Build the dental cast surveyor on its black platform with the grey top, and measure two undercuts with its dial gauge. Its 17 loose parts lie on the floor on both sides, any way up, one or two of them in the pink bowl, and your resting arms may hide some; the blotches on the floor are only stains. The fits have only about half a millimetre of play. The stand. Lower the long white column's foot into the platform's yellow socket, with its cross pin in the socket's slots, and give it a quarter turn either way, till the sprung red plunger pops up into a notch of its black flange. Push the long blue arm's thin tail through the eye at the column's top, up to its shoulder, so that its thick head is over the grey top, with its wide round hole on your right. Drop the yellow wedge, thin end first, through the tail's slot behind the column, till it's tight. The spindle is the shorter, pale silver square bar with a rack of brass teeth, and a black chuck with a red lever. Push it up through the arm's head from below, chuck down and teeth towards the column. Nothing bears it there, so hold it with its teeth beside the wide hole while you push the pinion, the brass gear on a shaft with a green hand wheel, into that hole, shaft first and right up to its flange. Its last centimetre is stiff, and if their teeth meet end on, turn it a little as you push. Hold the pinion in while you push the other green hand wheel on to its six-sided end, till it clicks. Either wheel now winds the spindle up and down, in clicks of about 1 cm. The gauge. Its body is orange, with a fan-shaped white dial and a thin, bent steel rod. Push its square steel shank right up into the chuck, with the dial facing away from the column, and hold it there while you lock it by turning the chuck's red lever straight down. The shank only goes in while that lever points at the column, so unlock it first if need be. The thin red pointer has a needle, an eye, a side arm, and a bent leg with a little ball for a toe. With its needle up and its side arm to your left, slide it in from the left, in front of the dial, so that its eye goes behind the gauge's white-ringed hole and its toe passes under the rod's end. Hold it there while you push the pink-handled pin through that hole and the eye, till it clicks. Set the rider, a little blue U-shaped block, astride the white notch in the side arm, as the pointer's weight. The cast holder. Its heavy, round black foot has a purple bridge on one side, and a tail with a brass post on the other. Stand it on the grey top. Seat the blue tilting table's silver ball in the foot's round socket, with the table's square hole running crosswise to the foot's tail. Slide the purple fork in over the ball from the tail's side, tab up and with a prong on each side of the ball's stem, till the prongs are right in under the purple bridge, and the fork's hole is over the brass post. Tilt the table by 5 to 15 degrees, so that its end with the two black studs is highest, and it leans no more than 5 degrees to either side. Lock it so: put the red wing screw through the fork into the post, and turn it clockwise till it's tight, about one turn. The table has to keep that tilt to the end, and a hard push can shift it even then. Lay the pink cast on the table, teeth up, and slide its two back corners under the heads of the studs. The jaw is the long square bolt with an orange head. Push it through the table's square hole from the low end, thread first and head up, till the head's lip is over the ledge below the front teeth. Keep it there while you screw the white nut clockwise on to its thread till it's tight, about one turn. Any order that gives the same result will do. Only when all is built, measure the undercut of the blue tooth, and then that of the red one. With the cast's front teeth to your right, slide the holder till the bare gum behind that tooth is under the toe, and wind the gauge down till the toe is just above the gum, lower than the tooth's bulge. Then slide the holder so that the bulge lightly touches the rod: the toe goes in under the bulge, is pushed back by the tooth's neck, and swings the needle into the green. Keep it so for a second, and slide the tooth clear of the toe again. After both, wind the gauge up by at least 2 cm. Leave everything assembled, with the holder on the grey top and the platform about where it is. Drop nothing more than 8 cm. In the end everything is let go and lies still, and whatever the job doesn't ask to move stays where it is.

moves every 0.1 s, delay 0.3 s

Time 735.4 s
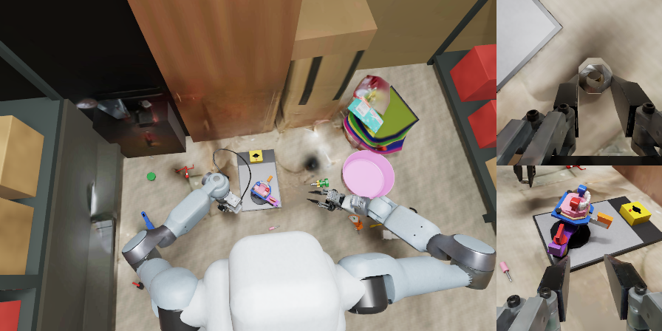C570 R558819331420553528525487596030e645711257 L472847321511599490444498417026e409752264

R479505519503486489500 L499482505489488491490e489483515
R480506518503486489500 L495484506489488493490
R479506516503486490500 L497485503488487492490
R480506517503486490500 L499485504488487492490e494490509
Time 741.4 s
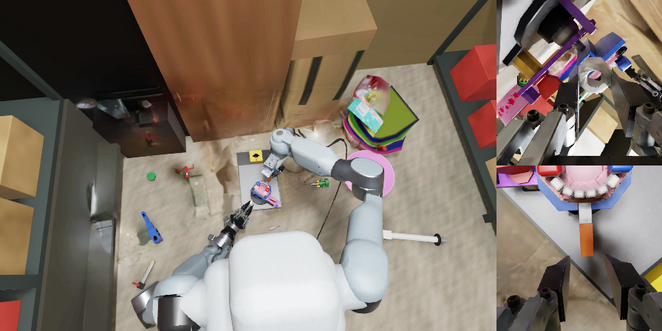C570 R522838361492599488417500556030e589725318 L496843329558515580449430550026e417762224

L500499502
L500499502
L500499502
L500499502
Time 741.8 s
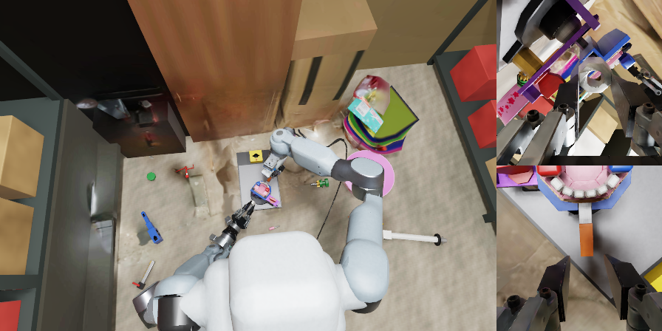C570 R522838361492599488417500556030e589725318 L497842329558515580449430550026e418763224

L500499502
L500499502
L500499502
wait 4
R498509499499500501500
R497517497498500502500
R499519495
R501517496
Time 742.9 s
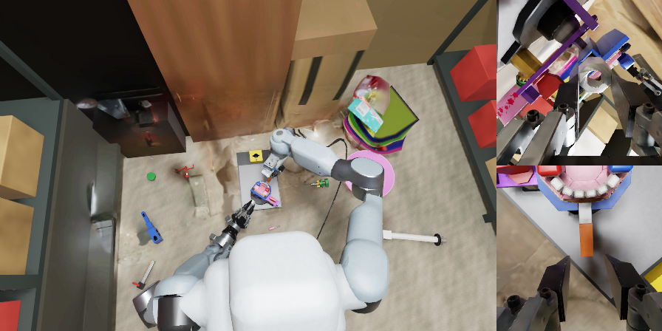C570 R521839361492599488417500556030e589726318 L497842329558515580449430550026e418763224

R500514497
R500512496499500501500
R500508497
R501507498
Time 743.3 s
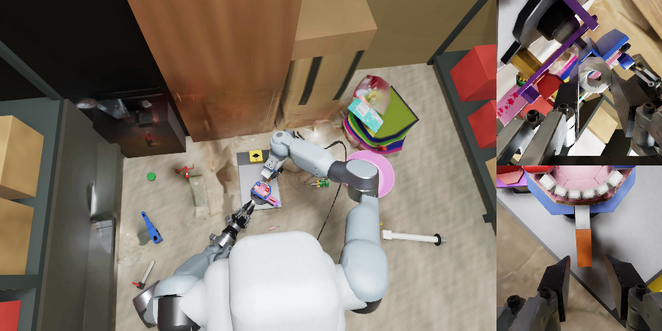C570 R520845361490599486417499556030e586728318 L497842329558515580449430550026e418763224

R498508498
R499509497
R500509496
R501507497
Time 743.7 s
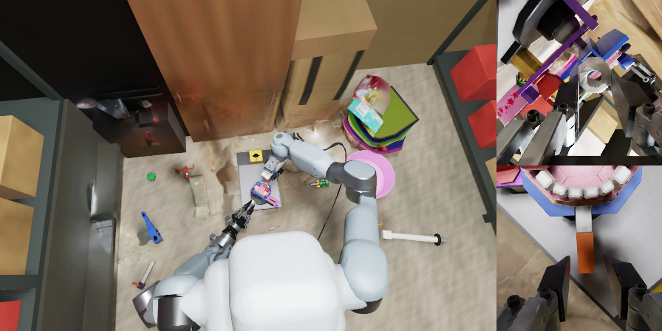C570 R520848360489598486417499556030e585730317 L497842329558515580449430550026e418763224

R500504498
R500502499
R500501498
R500501498
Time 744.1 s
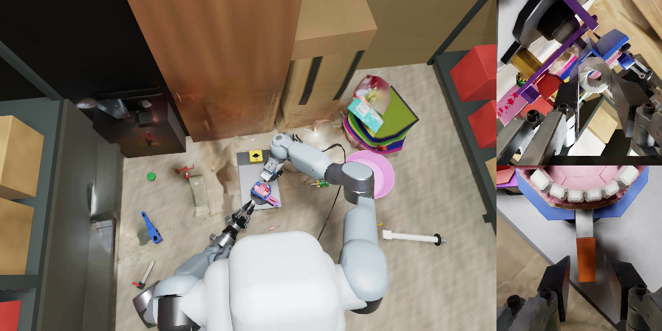C570 R520850360489598486417499556030e584731317 L497842329558515580449430550026e418763224

R500501498
R501501499
R501501499
R501501498
R501501498
hold
R501501499
R501501499
R501501499
R501501499500500499470
R501501499500500499470
R500501499500499500481
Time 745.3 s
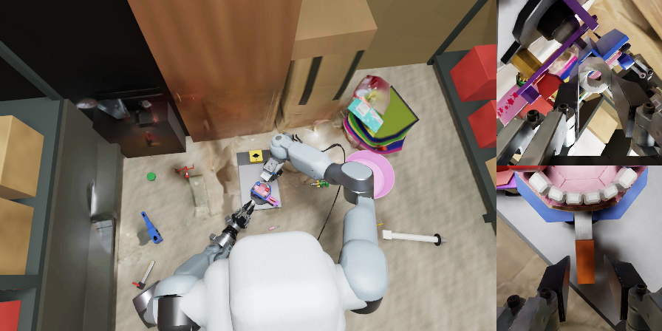C570 R520850360489598486417499556030e584731317 L497842329558515580449430550026e418763224

R499501499500499500488
R500501499500500500488
R500501499499500500488
hold
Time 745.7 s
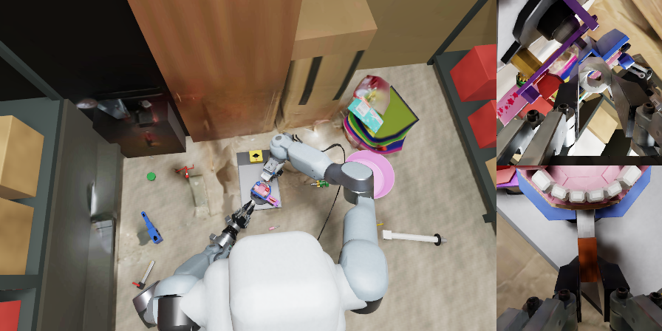C570 R520850360490598486417499556013e584731317 L497842329558515580449430550026e418763224

hold
hold
hold
R497500495
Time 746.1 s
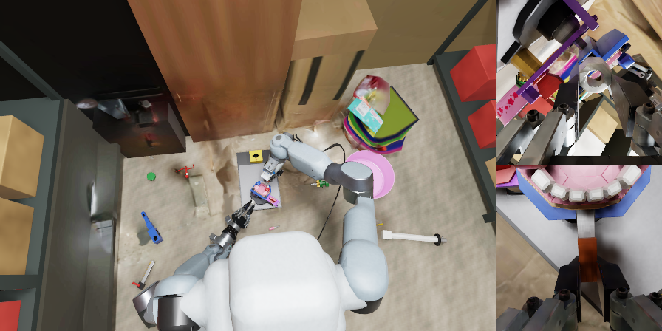C570 R520850360490598485417500556013e583731317 L497842329558515580449430550026e418763224

R495499493
R494499492
R495499492
R495499492
R495499492
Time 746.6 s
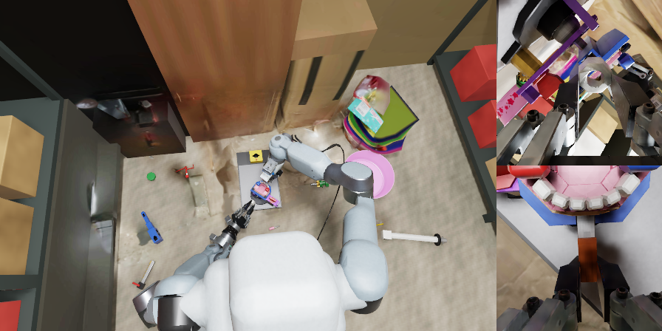C570 R519850359490598485417500556013e583731317 L497842329558515580449430550026e418763224

R496499493
R496499493
R497499495
R499500497
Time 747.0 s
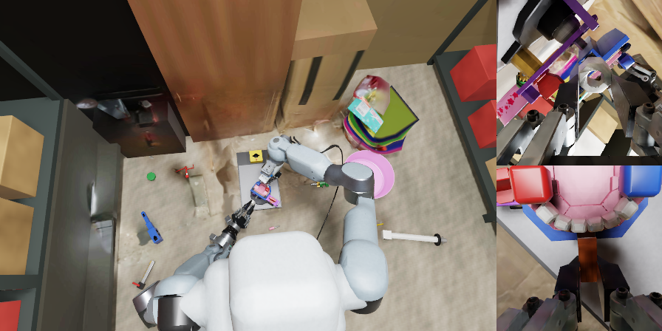C570 R518850356490598485417500556013e584731317 L497842329558515580449430550026e418763224

hold
hold
L503499504
L506499508499499501490
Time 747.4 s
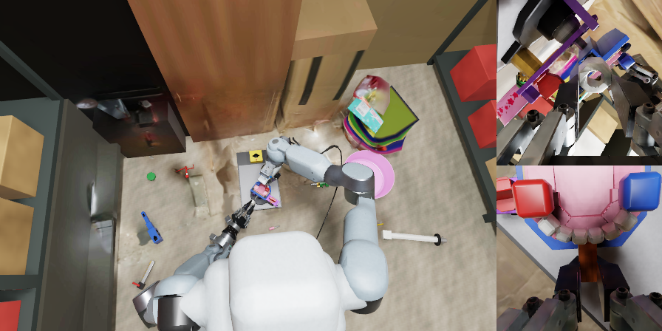C570 R517849355490598485417500556013e584731317 L497842329558515580449430550026e418763224

L505498507
L505498506
L504501507
L504501507e509504499
L503501507e509504498
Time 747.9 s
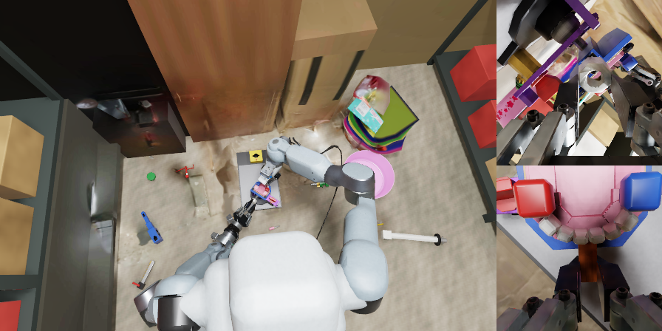C570 R517849355490598485417500556013e585731316 L499842331557516581449430550026e419764225

L503501506
L503501506
L503500505
L502499504
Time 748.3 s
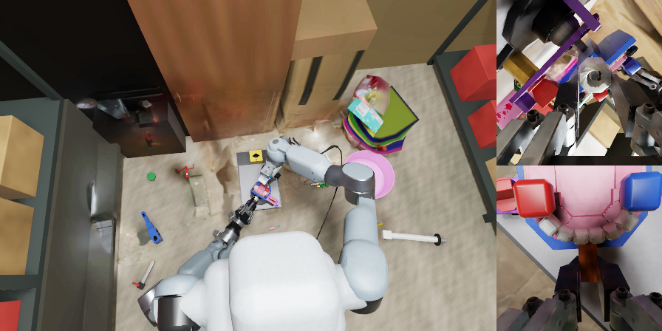C570 R517849355490598485417500556013e585731316 L501843334557516581449430550026e422765225

R498500498 L502499503
R498500498 L502499503
R498500498 L501499503
R498500498 L501499502
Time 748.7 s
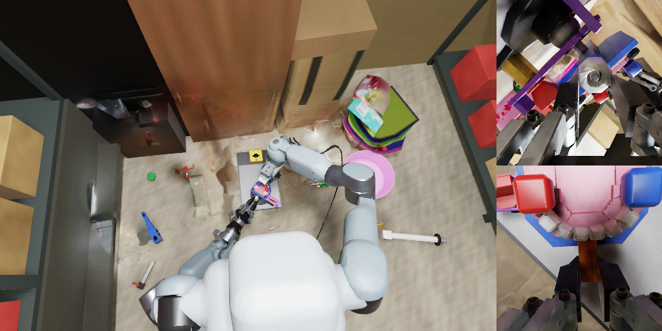C570 R518850356490598486417500556013e585731316 L501843334557516581449430550026e423765226

R498500498 L501499502
R498500498 L501499502
R498500498 L501499502
R498500498 L501499502
R498500498 L501499502
R498500498 L501499502
R498500498 L501499502
R498500498 L501499502
R498500498 L501499502505502506490
R498500498 L502500502510503513490
R498500498 L501500503511503515490
R498500498 L501500503510503515490
R498500498 L501500502510503516490
R498500498 L501499502511503516490
R498499498 L501499502511503515490
